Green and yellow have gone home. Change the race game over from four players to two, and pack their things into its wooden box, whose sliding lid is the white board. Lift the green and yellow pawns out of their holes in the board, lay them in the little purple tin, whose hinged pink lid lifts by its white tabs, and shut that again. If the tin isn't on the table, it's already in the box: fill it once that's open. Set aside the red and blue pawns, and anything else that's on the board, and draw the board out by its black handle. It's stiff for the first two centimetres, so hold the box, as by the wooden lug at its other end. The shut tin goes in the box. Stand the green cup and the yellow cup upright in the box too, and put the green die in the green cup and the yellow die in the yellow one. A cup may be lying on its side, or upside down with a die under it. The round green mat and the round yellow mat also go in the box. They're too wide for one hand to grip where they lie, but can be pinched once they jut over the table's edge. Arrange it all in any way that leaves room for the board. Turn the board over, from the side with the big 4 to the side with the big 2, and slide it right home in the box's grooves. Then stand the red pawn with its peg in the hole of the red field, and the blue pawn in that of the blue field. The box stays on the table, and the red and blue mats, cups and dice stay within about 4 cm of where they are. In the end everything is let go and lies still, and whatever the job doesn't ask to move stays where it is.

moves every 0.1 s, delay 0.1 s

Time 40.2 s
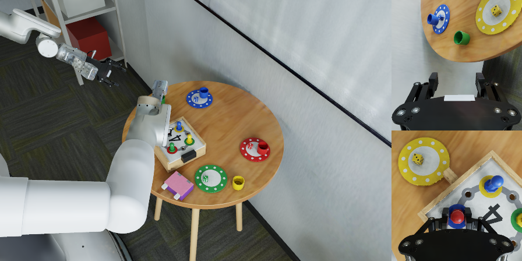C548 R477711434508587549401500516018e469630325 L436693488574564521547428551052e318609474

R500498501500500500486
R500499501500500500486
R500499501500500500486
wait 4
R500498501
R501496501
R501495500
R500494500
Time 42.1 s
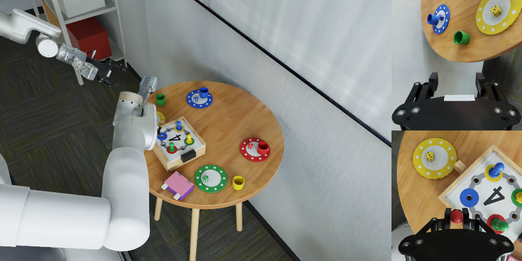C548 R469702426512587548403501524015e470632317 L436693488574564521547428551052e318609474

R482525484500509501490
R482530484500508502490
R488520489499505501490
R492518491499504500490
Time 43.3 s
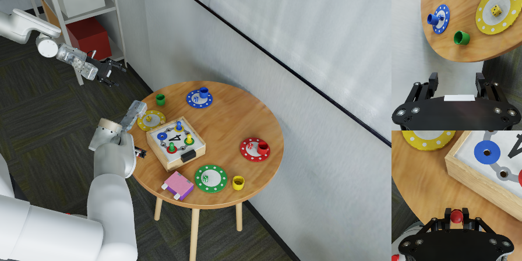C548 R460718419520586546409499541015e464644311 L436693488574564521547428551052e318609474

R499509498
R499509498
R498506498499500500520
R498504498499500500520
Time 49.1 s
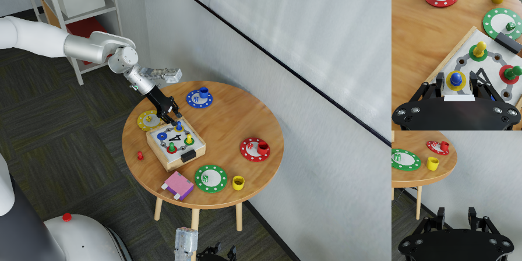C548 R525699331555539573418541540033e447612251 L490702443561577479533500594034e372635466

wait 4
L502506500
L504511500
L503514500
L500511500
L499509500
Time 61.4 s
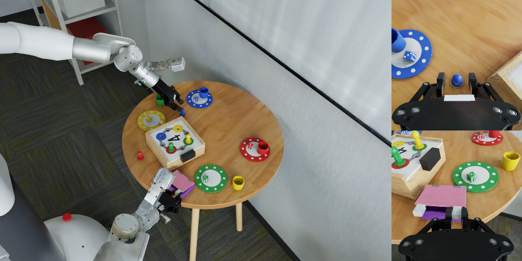C548 R493716380546554571419492558012e457633268 L493713471564577495507500600032e374637463

R504485505487499512490
R505485506487499512490
R506486507487500511490
R506487509487500511490
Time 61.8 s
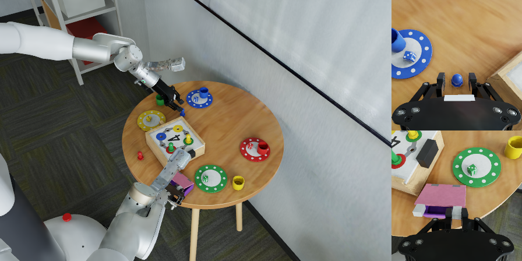C548 R493712381532575557421489560012e461627271 L493713471564577495507500600032e374637463

R508488510487499511490
R508489510487499511490
R509490510487500512490e514502534
R509490510487500512490e514500539
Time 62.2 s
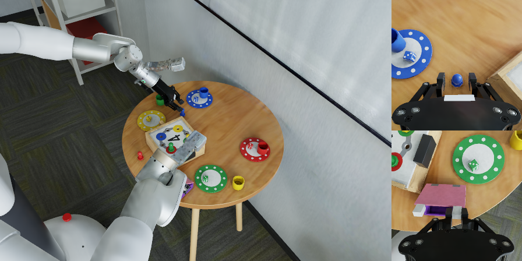C548 R495708383517590540422487562012e467626282 L493713471564577495507500600032e374637463

R509492510487501512490
R509493510487500511490
R507496508492500506490
R507498506494500505490e508484527
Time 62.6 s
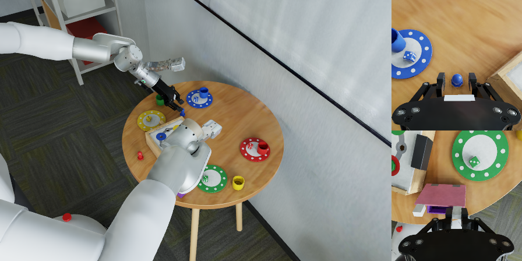C548 R498705387501597523425485564012e472624298 L493713471564577495507500600032e374637463

R504500503492500507490e507481532
R508498504490500506490
R506499503493500504490
R505499503494500504490
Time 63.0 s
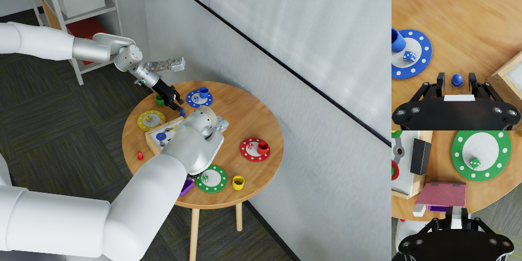C548 R499705389491599512426485566012e475618311 L493713471564577495507500600032e374637463

R504499502492500507490
R507499499493499503490
R511500494495500498514e497483519
R506501495498500498509
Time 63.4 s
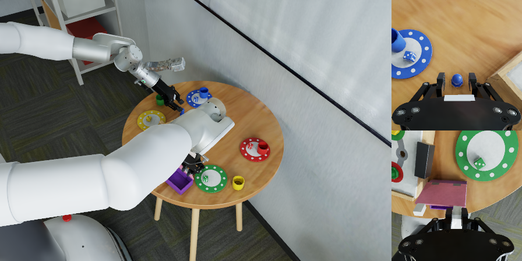C548 R500704391484599506427484566013e475606324 L493713471564577495507500600032e374637463

R501501498499500500506
hold
hold
R499502499
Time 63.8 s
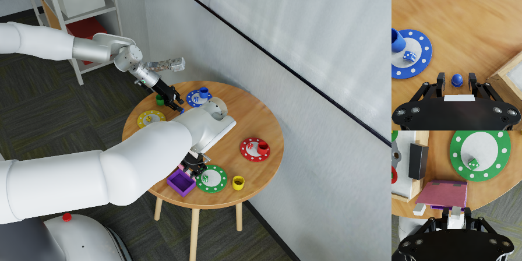C548 R501704390485599505427486567021e474605325 L493713471564577495507500600032e374637463

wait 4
R500489500
R500477500
R495476512504501492513
R487483524508502486513
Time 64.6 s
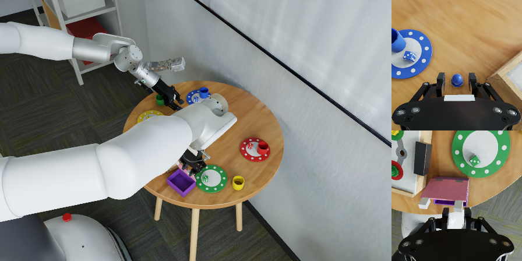C548 R500699391486599506428486568023e474601325 L493713471564577495507500600032e374637463

R485490515505500491509e503491483
R484492519508501492500
R483493527511503487500
R482496517506500493500
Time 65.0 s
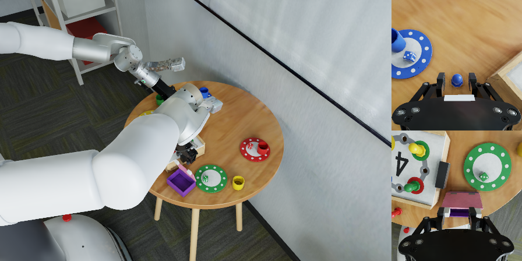C548 R496695400505598517428492569034e475597318 L493713471564577495507500600032e374637463

R485498512506500492500
R491497517510503486500e503519485
R484499517511502486500e503528483
R483503515512502488500
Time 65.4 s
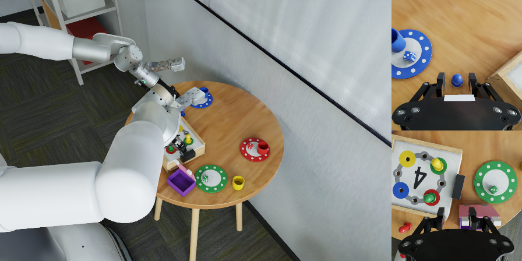C548 R492694407523593528429497570034e476600315 L493713471564577495507500600032e374637463

R486505511512502488500
R489506508512502487500
R491509505511502487500
R491510504511502487500e498525500
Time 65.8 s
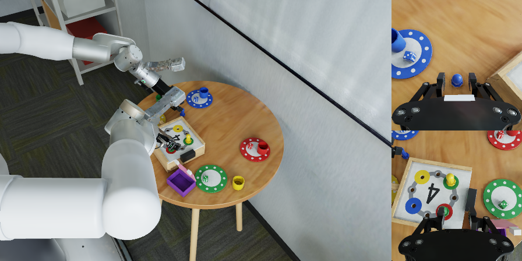C548 R489695412543580543431498572034e476608312 L493713471564577495507500600032e374637463

R491510504511502487500e496528502
R489511503511502488500
R490511504511502488500
R491511503510501489500
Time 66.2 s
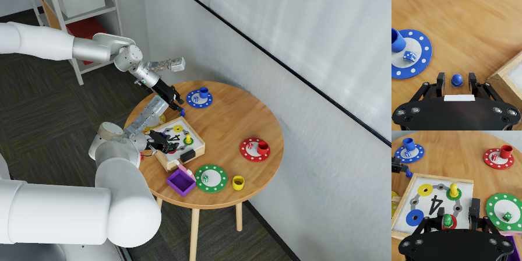C548 R487697415559560554433499574034e475618314 L493713471564577495507500600032e374637463

R494509501506501493500
R496508501505501493500
R498504504508501491500
R496507502507501492500
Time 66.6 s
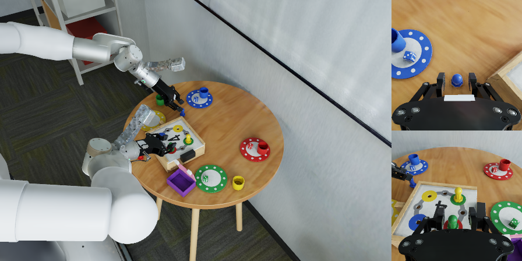C548 R485699416567544559434500575034e472625318 L493713471564577495507500600032e374637463

R496507501506501493500
R497506502506501493500
R498505501503501496500e494515501
R499503500e497508497
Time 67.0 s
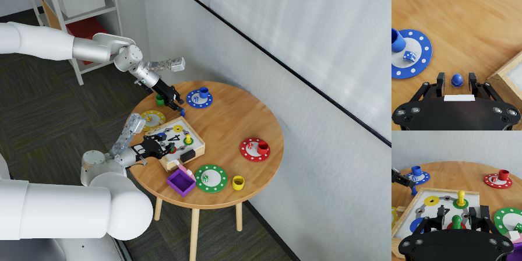C548 R484701418572531562435500576034e470631321 L493713471564577495507500600032e374637463

hold
R502499499
R502499499
R502499499
hold
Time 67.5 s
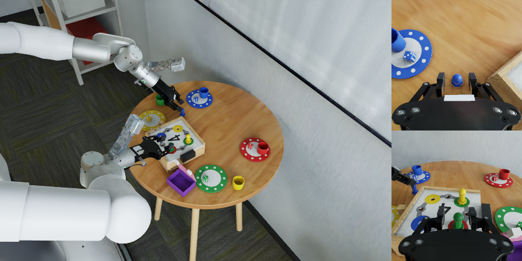C548 R484701418572531562435500576034e469633321 L493713471564577495507500600032e374637463

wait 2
R503506502
R505510504
R505510505
R502506504
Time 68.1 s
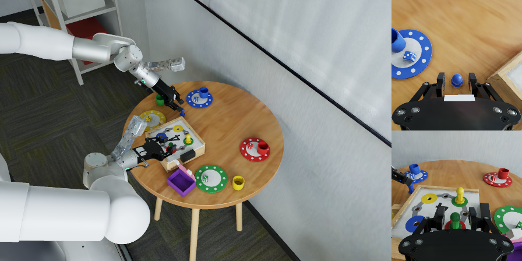C548 R486703418573531562435500576034e468634321 L493713471564577495507500600032e374637463

R501505504
R501505505e496508497
R502506504e496509497
R503507502
